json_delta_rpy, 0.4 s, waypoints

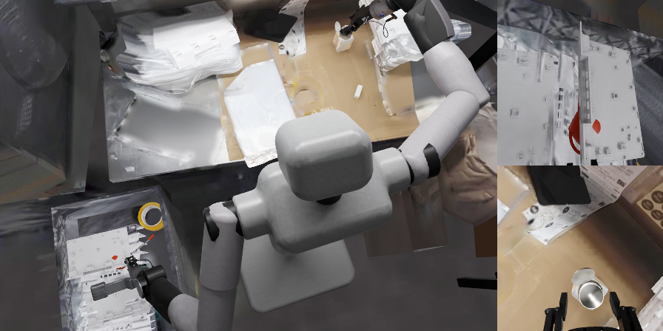R 531 -338 145, 32 26 -91, 63 -78 0, 53. L 26 591 -145, 33 41 -85, 94 -5 34, 22. Camera -113 200 1357, 23 -7 -97, -30 -95 0

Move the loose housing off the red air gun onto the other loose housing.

{"right": {"position": {"x": -0.7, "y": 4.1, "z": 10.3}, "rotation": {"roll": -0.1, "pitch": -0.1, "yaw": 0.6}, "grip": 0.77}, "left": {"position": {"x": 4.6, "y": 2.4, "z": -8.7}, "rotation": {"roll": 0.0, "pitch": -0.4, "yaw": -0.2}, "grip": 0.00}}
